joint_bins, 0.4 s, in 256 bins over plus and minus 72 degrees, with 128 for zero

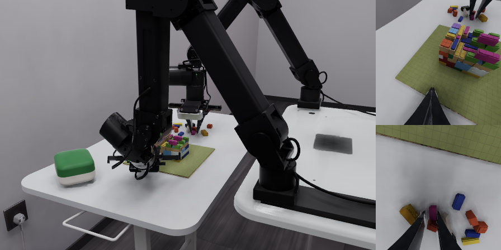R joints 27 123 73 -38 -3 -76, 333 -128 16, -2 7 -100, 98 21 0, 18. L joints -3 122 39 31 46 47, 346 155 16, 34 -75 -57, -91 -42 0, 0. Camera -72 841 409, 38 -86 -34, -91 -40 0

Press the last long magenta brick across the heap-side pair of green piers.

128 128 127 129 129 128 16 128 128 128 128 128 128 0
